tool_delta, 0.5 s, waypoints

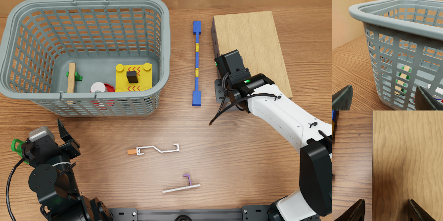R 168 798 359, 6 89 46, 99 -11 7, 41. L -320 669 195, -43 18 89, 90 -2 44, 59. Camera 895, -3 94 34, 100 4 0

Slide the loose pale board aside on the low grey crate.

R492516504500499500499 L500500500500500500501
